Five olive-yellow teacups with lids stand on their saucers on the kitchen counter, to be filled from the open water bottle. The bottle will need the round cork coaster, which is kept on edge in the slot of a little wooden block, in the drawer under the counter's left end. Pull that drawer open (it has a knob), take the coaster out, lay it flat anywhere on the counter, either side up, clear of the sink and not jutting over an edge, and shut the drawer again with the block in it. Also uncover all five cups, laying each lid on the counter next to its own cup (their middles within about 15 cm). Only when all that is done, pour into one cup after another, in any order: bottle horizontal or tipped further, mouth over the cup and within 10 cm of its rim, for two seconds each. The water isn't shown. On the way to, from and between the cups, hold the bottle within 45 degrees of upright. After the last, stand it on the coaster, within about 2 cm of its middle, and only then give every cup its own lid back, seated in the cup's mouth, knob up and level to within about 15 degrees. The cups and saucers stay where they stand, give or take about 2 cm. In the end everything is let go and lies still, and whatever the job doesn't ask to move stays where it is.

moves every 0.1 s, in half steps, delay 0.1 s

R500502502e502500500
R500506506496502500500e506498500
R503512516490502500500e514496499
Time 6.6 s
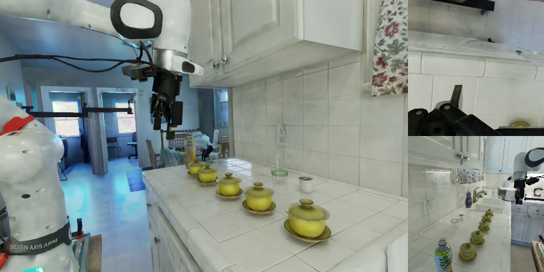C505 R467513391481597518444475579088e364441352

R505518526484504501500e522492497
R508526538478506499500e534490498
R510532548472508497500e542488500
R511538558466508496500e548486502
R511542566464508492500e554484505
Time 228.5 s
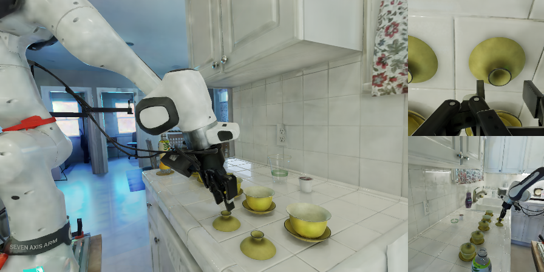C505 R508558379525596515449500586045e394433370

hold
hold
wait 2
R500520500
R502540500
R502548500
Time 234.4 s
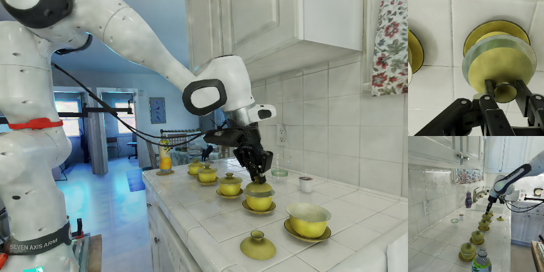C505 R535547395526596515449500586028e411436376

hold
hold
R496502500
R496500498
hold
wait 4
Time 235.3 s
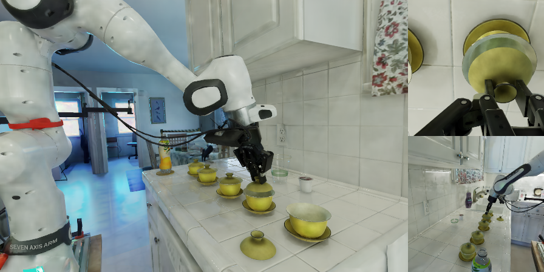C505 R535548395525596515449500586028e412436376

hold
R498508498
R496518496
R496524496
R496528496
R498528498
R500526500
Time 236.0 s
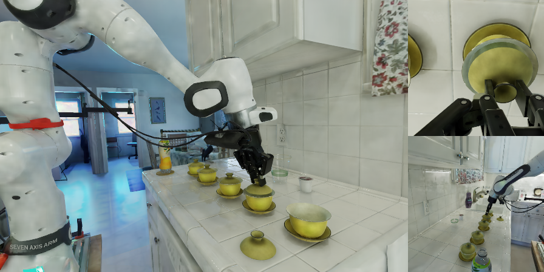C505 R534550394523596514450499586028e413437376

R500520500
R502516500
R502512500
R502510500
R502508500
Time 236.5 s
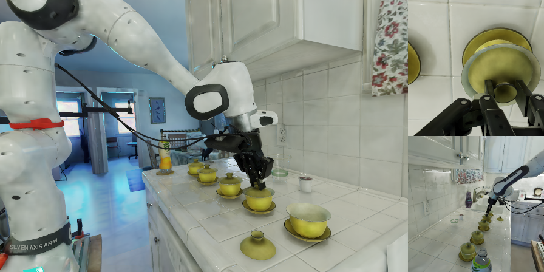C505 R534552394522596514450499586028e414437377

R500508500
R500508500502498494517
R500508500500498496517
R498506500500498498517
R498502502500498498511
hold
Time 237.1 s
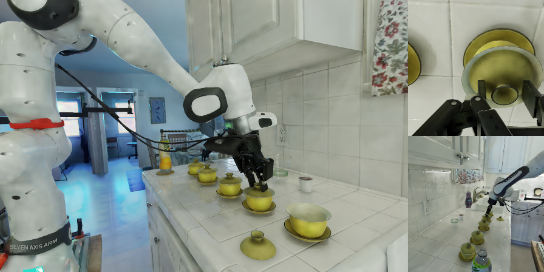C505 R534553394525596514450500586045e414437377

hold
hold
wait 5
R500466500
R498434498
R491424472
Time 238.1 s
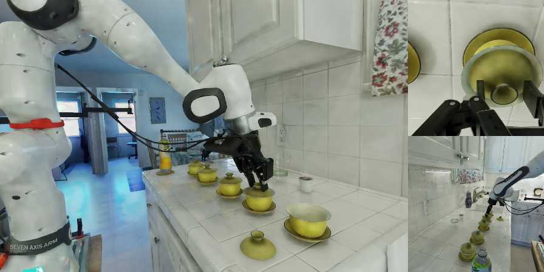C505 R535551394526595515449501586045e412436376

R479426445
R477446439
R472482421496500506500
R468514415496498506500
R466530420496498506500
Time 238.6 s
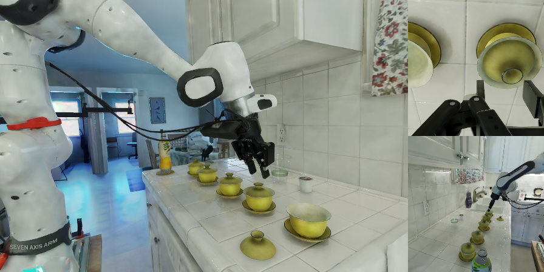C505 R533542386527595516450500586045e406435373

R466540418496498506500
R468538417
R472534425
R474534423
R476534423
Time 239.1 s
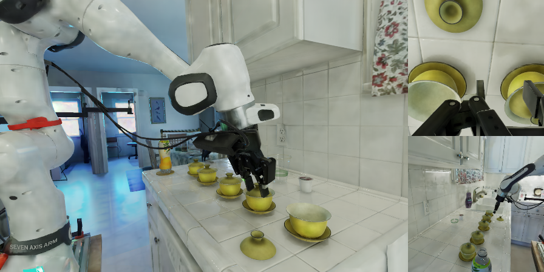C505 R527549371524596515449500586045e406435372

R481534427
R487526447
R490524454
R494522460
R494522460
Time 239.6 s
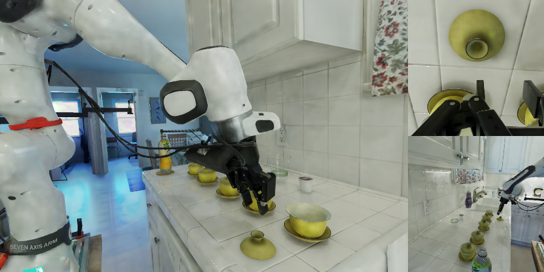C505 R524554362525596515449500586045e406435370

R496520460
R496518464
R498516468
R499516472
R499514472
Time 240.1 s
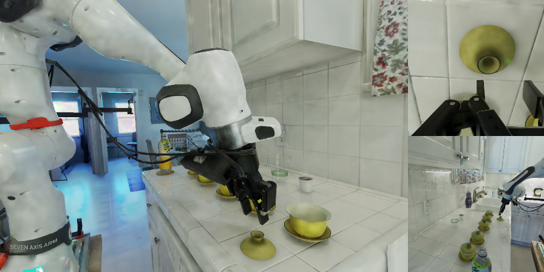C505 R523556357525596515448500586045e407435370

R499514472
R499512474
R501510480
R501508484
R503506486
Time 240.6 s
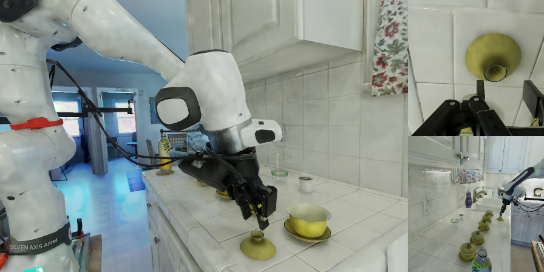C505 R522557355525596515448500586045e408435369

R503506488
R503506488
R503506488
R504504492
R504502496
R504500498
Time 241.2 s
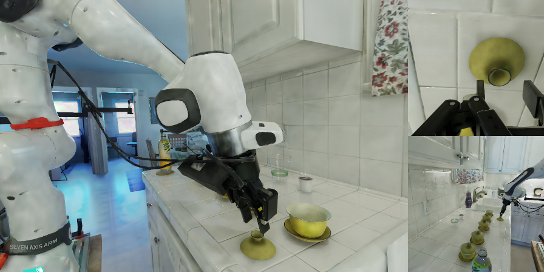C505 R522558353524596514449500586045e408435369

R504498500
R504496500
R504496500
hold
hold
hold
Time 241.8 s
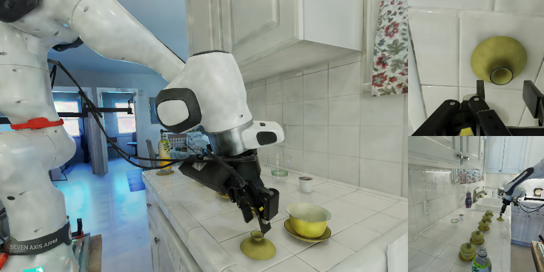C505 R523558353525596514449501586045e409436369

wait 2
R500522502
R502540502
R504548502
R506546500
R506530502
R506514506
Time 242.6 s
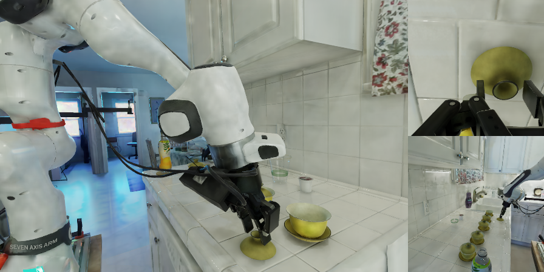C505 R522565352523596515449499586045e413437370

R504502508
R504494510
R502494510500500496460
R502494510500500496460
R502494510500500496460
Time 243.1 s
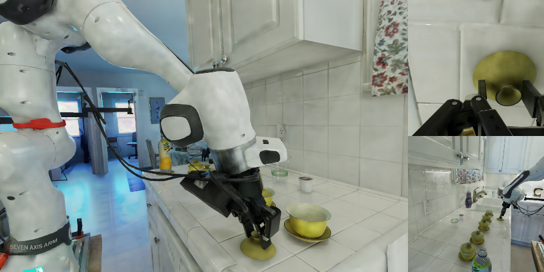C505 R522565352523596515449499586033e415437370

R500496510500500498467
R500496510500500498472
R500496510500500498472
R498496508500500498472
R496498504
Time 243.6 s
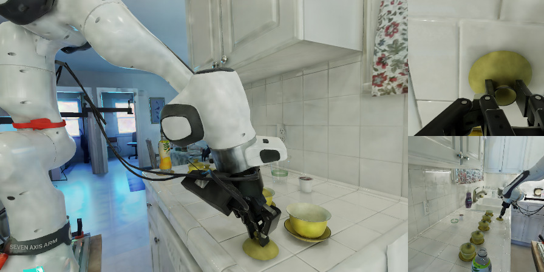C505 R523565353524596514449500586028e414437370

R494498502
R494498500
R494498500
R494460502
R496422502
R494382500
R490358500
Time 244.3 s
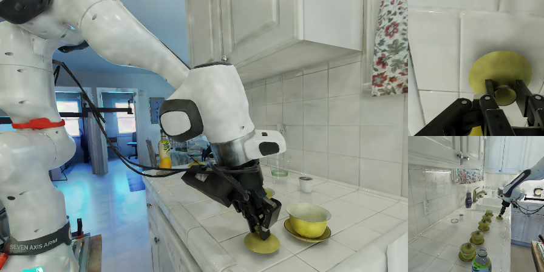C505 R524558354526595514448502586028e410436370

R518366503
R548386504500504506490
R572426507498504508490
R589460510498504510490
R597484511496502510490
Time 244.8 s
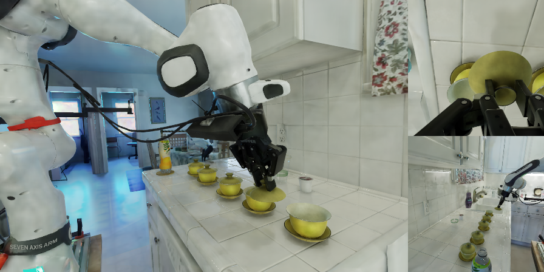C505 R531536358529594517448501586028e403435369

R605498513497502512490
R609500513497502512490
R607498513498504510490
R587518510498504510490
R568538505498504510490
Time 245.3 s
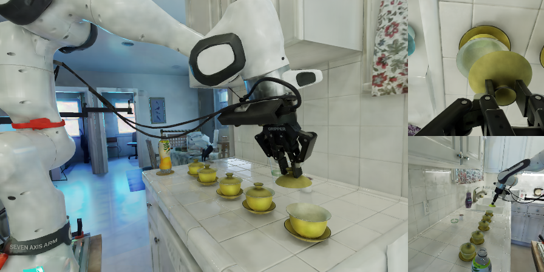C505 R547533361528595515448502585028e415437371

R544554500500504510490
R528558497500504510490
R522552495500504506490
R520536493
R520530493
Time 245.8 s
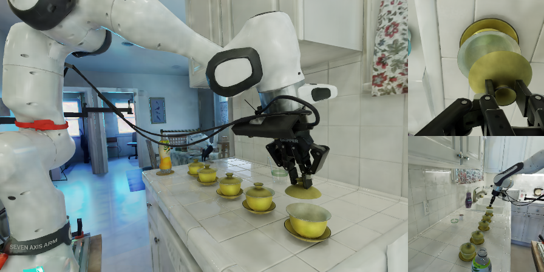C505 R550541362526595515449500586028e423440372

R516528493
R514530493
R514532493
R512534491
R510534492
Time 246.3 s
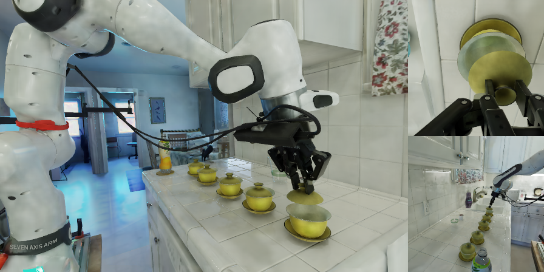C505 R551544363526595515450500586028e424441372

R510528492
R508524492
R508518492
R508516492
R506516492
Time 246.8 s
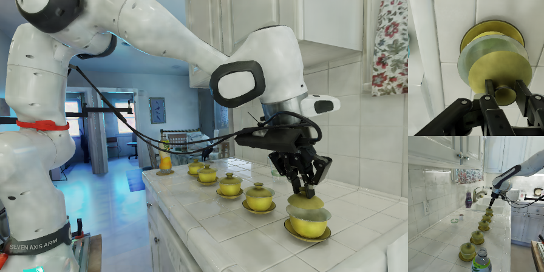C505 R552546362526596515450500586028e426441373

R506516492
R506514492
R506510494
R506504496
R508498498
R508494500
